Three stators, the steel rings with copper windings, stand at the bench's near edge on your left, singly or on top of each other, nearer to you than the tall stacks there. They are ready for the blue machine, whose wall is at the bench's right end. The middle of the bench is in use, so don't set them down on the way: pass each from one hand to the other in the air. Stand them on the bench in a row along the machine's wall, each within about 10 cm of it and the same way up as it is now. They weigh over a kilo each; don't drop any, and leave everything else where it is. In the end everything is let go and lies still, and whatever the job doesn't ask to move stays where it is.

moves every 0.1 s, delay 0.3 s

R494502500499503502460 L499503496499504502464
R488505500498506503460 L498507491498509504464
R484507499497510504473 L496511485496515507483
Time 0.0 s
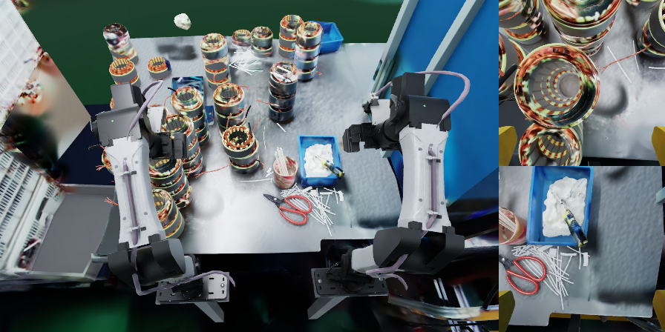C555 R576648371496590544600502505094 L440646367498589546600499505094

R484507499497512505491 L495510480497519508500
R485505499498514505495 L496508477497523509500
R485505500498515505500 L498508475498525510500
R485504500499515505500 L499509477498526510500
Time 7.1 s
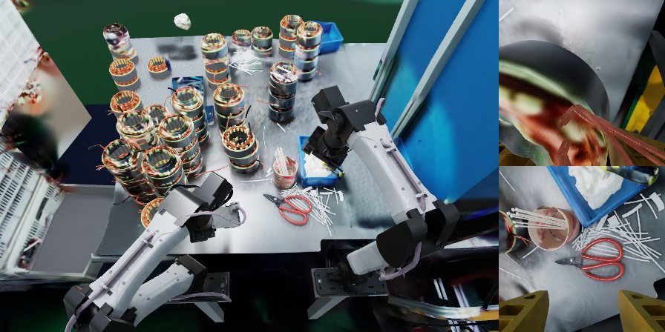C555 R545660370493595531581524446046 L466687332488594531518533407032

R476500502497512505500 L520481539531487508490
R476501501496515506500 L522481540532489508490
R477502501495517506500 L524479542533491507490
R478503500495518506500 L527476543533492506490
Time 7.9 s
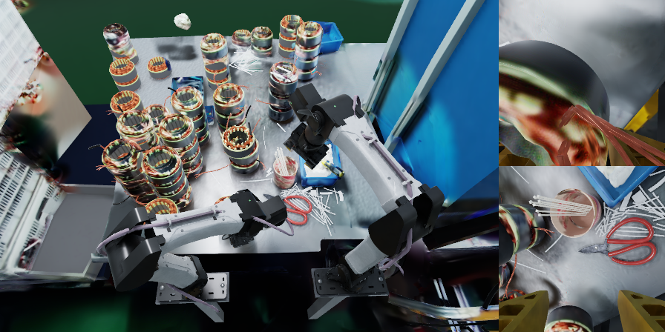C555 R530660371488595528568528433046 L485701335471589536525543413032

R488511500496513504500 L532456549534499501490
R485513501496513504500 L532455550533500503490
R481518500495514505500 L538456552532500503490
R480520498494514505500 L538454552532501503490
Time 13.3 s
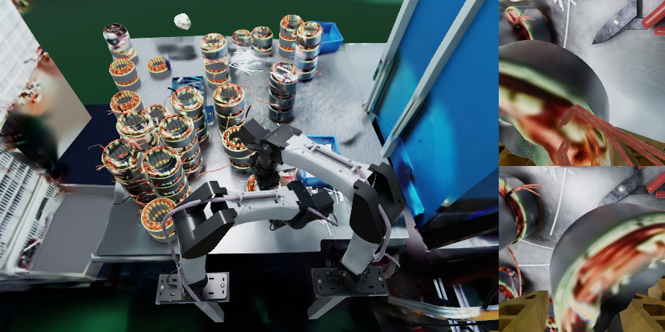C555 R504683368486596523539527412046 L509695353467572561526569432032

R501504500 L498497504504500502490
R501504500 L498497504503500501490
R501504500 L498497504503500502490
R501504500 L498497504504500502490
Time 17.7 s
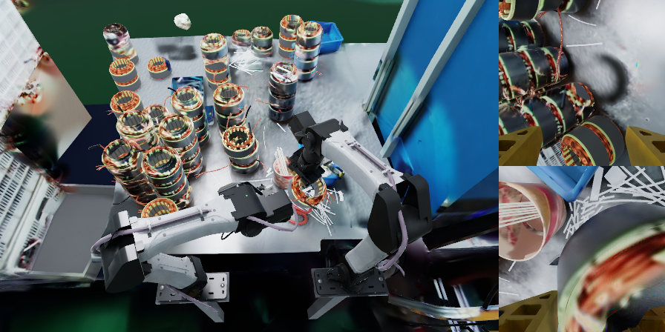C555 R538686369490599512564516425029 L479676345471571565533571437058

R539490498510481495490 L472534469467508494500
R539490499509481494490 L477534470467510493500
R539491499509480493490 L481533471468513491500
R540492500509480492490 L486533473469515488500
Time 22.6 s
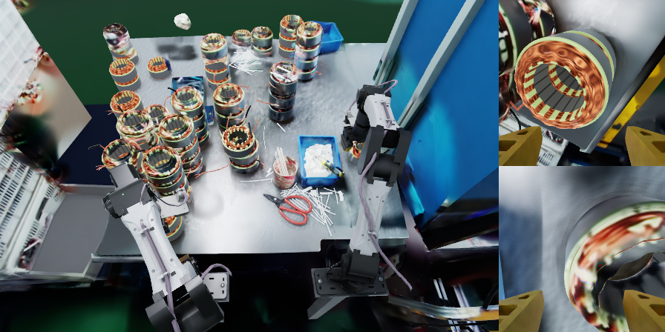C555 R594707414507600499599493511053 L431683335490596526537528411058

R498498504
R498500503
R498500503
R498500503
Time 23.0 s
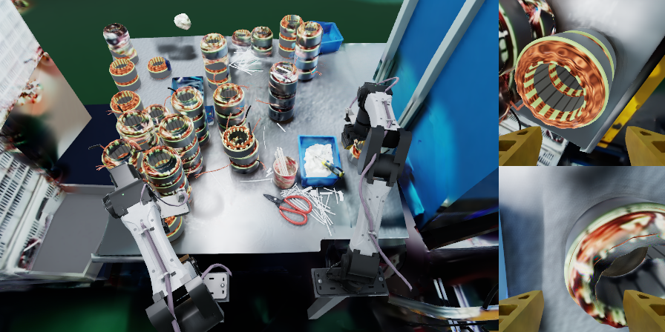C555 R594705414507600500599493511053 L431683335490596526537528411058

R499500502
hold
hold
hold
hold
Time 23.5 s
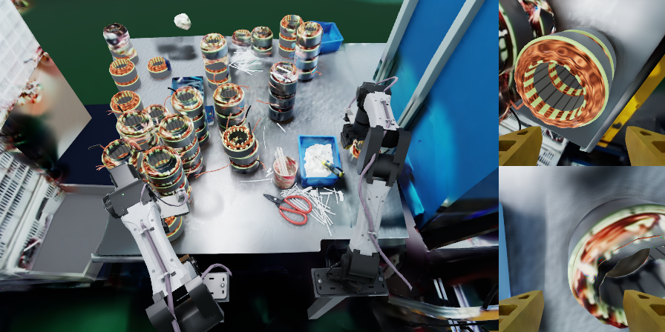C555 R593705414508600500599493511053 L431683335489596526537528411058

hold
L500510501499500499500
L499520502497499499500
L500528502495499498500
L500530502494499497500
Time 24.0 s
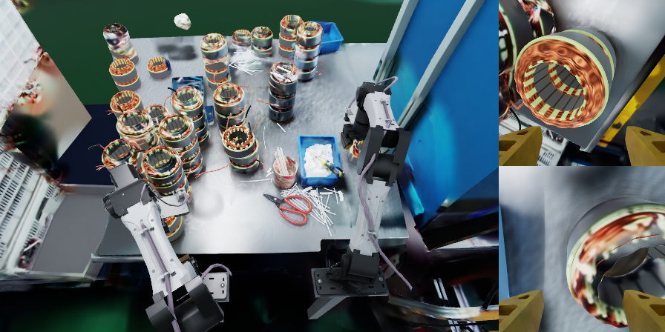C555 R594705414508600500599492510053 L430684335489596526537529411058

L501533502496499497500
L502535502497499498500
L503531501
L503527501497500498500
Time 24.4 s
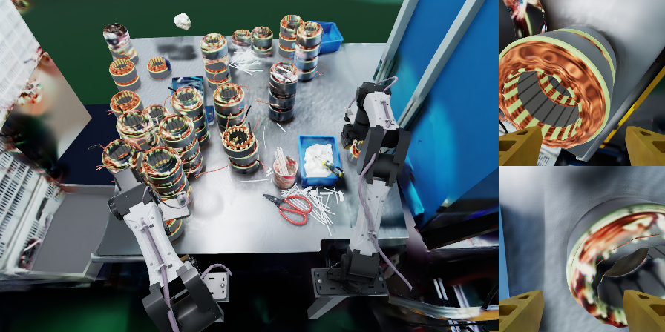C555 R594705414508600500599492510053 L429693336490597523538525411058

L503516500
L503509500
L503503501
L502502501
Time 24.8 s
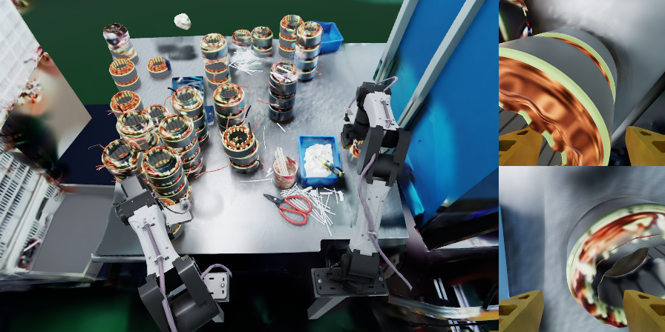C555 R594705414508600500599492510053 L429702336490597522539524411058

L503502501499500499460
L503502501499500499460
L502502501499500499463
L502501501500500499470
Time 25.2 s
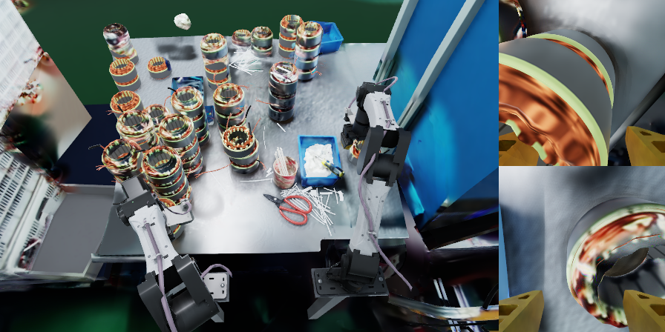C555 R594705414508600500599492510053 L429702336490597522538524411038

L501501501500500499470
L501501501500500499470
hold
L501501501
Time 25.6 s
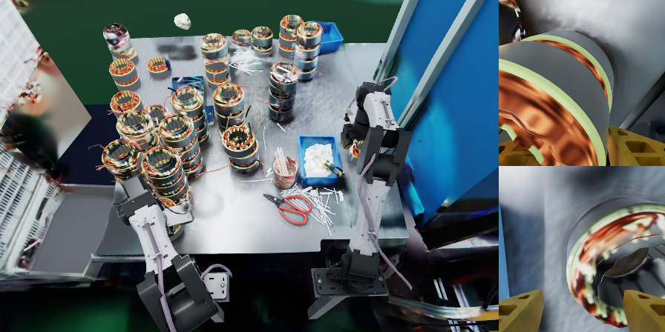C555 R594705414508600500599492510053 L429703336490597521539523411031

L501501501
L501501501
R497491499500501500492 L499494503503500501490
R495483498500502501492 L495486505506501502490
R486477495501506502500 L494476503508501503490
R478474494504510503500 L494466502510501504490
R469474489505514504500 L496456499510501504490
R465470483505516504500 L496446501512502506471
R464468482506518505500 L506445510518502509472
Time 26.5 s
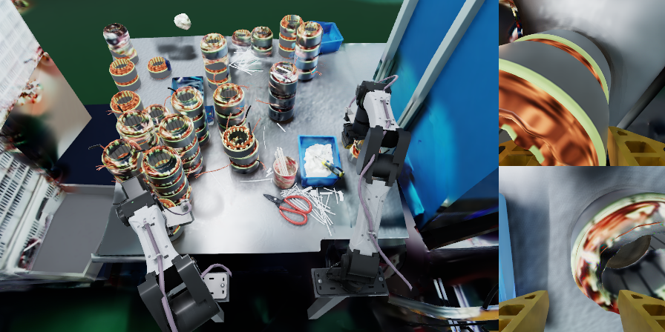C555 R591703413508600497599493507046 L430702333492598519539520410030

R465470484507519506500 L515446519523502512473
R465473484507520506500 L524453526525501512473
R465475483506520506500 L531461526524498509490
R464476482506520506500 L531468526523493507490
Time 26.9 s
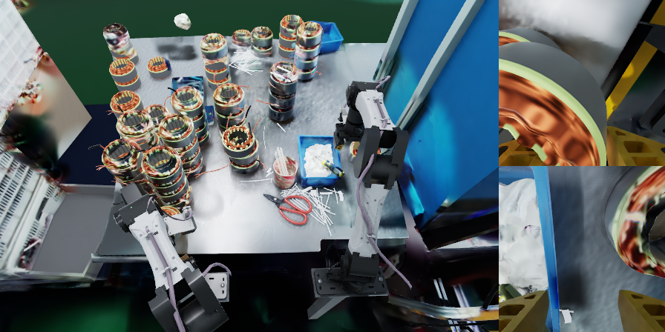C555 R581698407504600497600495493046 L435698327491598517537519409029

R465475482506520507500 L530473524522489506490
R465475482505520507500 L528476522521485506490
R465476482505520507500 L526478524522482506490
R465477482505520507500 L524477527523481506490
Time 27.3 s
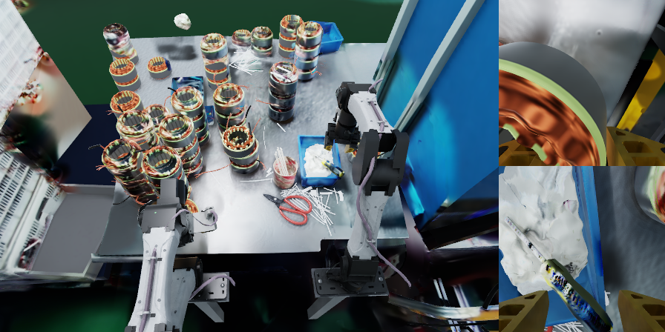C555 R570694401500600500597500476046 L451695331490595528522530407029

R465478481505520507500 L524476530525481505490
R466477481505520507500 L526473535528483505490
R466477481505520507500 L530470538530485504490
R466478481505521507500 L534466541531487503490
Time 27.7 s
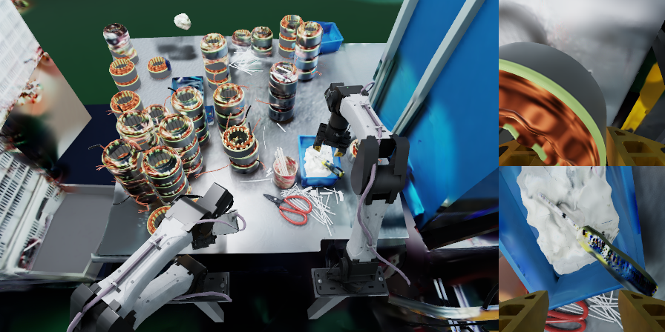C555 R559689395496600503592505460046 L463698331483594529522532408029

R467479480504521507500 L539461544533489501490
R467479480504521507500 L544458548535491499490
R468480480504521507500 L546457548535493499490
R468480480504520507500 L545458547534494501490
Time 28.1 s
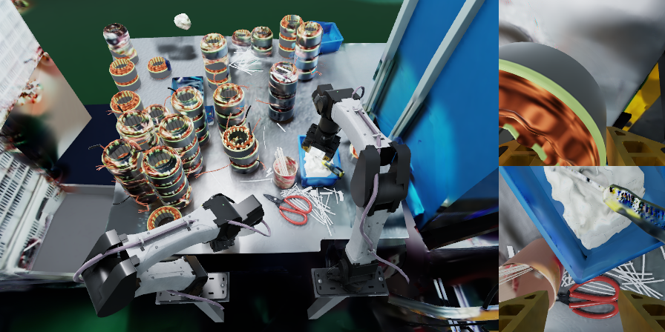C555 R548684390493599508583510446046 L473702332473591532524539411029

R469480479503521507500 L546459546533495501490
R469480480503521507500 L547460548533497500490
R469481480503521507500 L549459549532498499490
R470481480504521506500 L546458550531499499490
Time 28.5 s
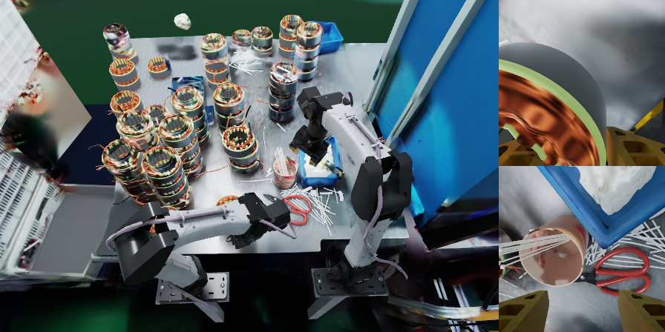C555 R537680384489599512572516433046 L486703337468586539525548416029

R472481481504521506500 L544457550530500499490
R474482481504522505500 L540456548529501499490
R475483482504522505500 L538455546528501499490
R474486483503519504500 L528454541527502499490
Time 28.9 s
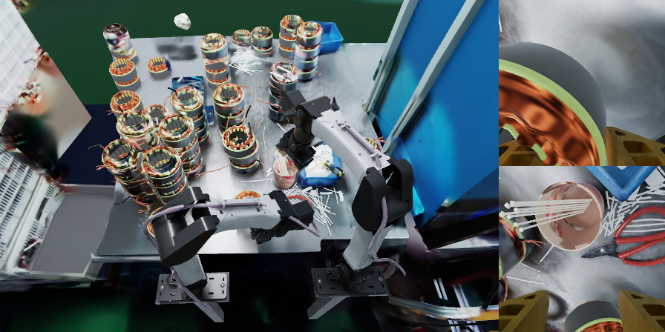C555 R525676378486598515560521423046 L499704342466583544526553419029

R476489485503516504500 L518453537526502499490
R484490491504513503500 L510453533526502499490
R487492494504509502500 L510453533526501499490
R489494496504507501500 L509453533526501500490
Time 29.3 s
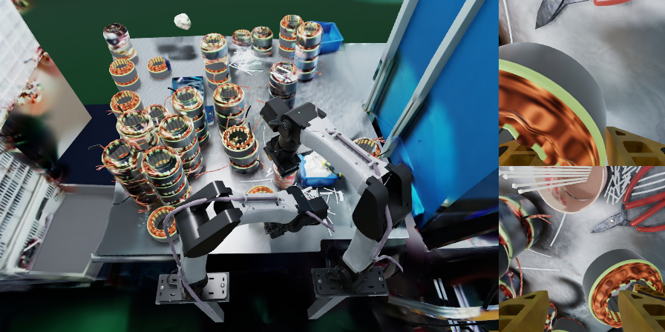C555 R515674371485597518547523415046 L507705346466582545527555421029

R489495496504505501500 L510453533525502500490
R491496497503504501500 L508455532525502500490
R493498498502503501500 L504461528523502501490
R494499498502503500500 L499468523520502503490
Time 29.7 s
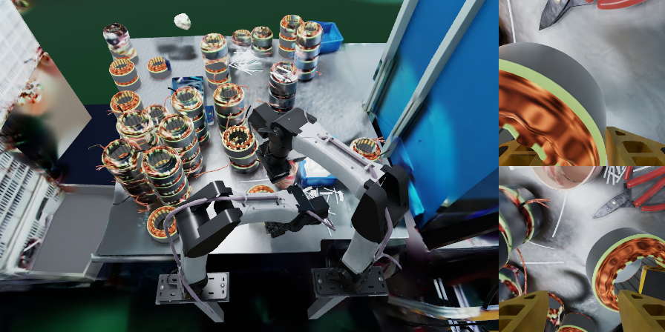C555 R509673369485597520542525413046 L508703347467582547528556422029

R494499498 L497473520517502503490
R494501498 L497476518515502503490
R494501499 L497478516513501502490
R496501501 L498481514512501502490
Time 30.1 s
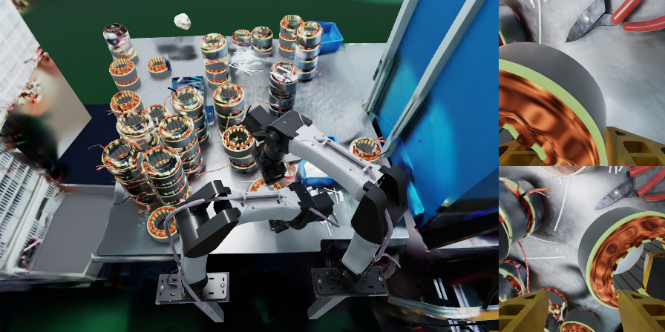C555 R507673367484596521540526412046 L510699350468578554528562427029

R498501502 L497485511510501502490
R500501503 L497490509507501503490
R500500503 L497494506505501502490
R500500503 L498496505504500502490
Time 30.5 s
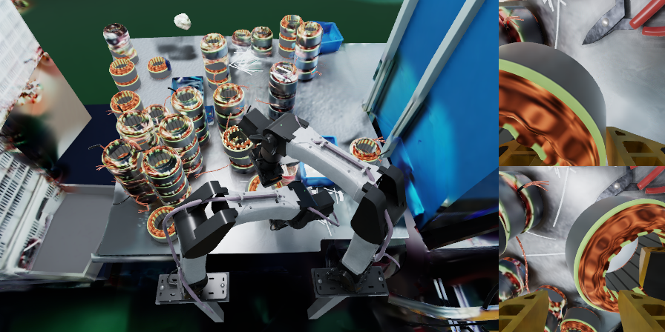C555 R505674366484596521540526412046 L510695353468574559527567431029

L498497504503500502490
L498497504503500502490
L498497504503500502490
L498497504503501502490
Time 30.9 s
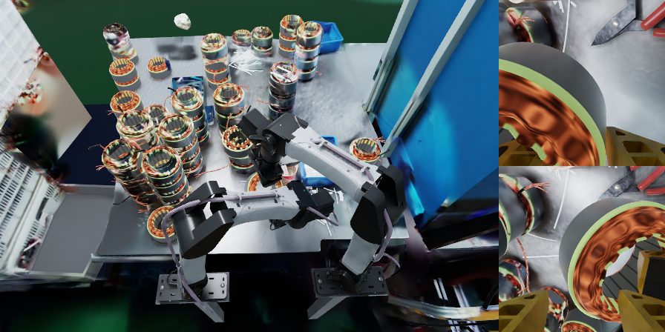C555 R505674367485596522539526412046 L510695353468573561527568432029

L498497504503501502490
L498497504503501502490
L499497504503500502490
L499497504503500502490
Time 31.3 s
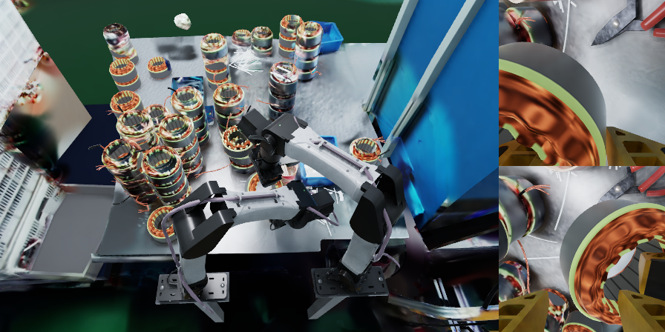C555 R505674367486596523539527412046 L510695353468573561527568432029

L499497504503500502490
L499497504503500502490
R502501496500498502500 L499497504503500502490
R506504492499497503500 L499497504503500501490
R506511492498497502500 L499497504504500501490
R506513492497497502500 L500497503504500501490
R503511496498497502500 L499497504503500501490
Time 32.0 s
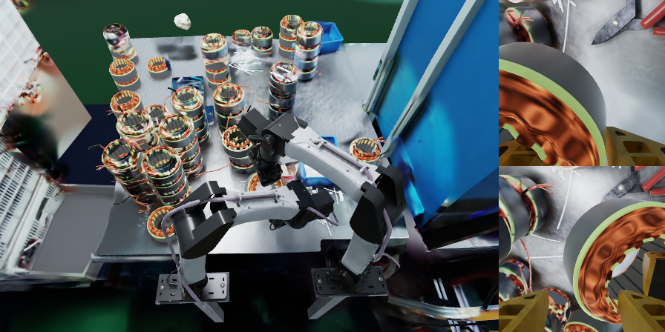C555 R504675368484596524539528412046 L509695353468573561526568432029

R504508495498497501500 L499497504503500501490
R505507496 L499497504503500501490
R505508497 L499497503504500501490
R505510498 L499497504504500501490
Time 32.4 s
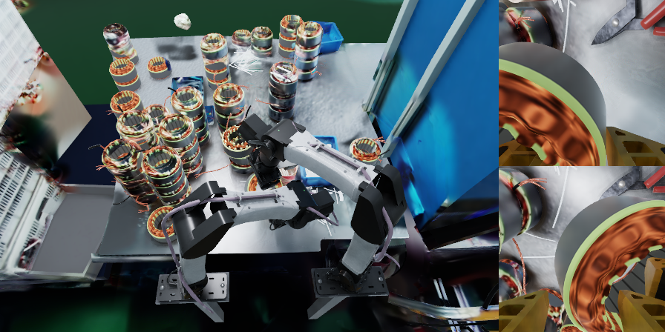C555 R504678367483596522540528413046 L509695353468573561526568432029

R505511499 L499497504503500501490
R506511498 L499497504503500502490
R506511498497499499500 L499497504503501502490
R505512499497499499500 L499497504503501501490
